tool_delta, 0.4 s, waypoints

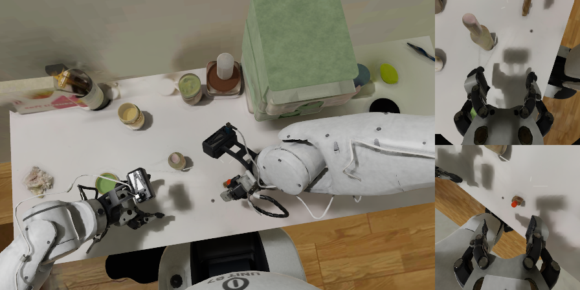R 44 723 48, -37 93 -10, 69 34 64, 86. L -160 788 22, 62 73 29, 44 -2 -90, 86. Camera 842, 0 98 19, 100 0 0

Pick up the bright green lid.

R489502479528523442500 L468443460501455501501
